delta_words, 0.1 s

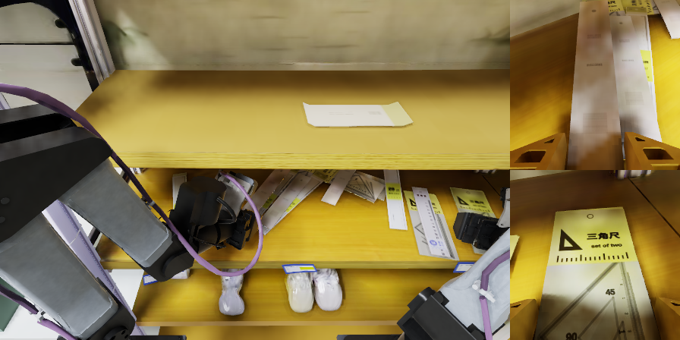R 489 510 412, 22 47 86, 96 2 -26, 74. L -24 483 425, 48 47 74, 83 1 -55, 34. Camera 526, -1 65 76, 100 1 0

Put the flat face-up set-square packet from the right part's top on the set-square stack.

R right 1 away 1 tipaway 0 close 10 L right 0 close 7
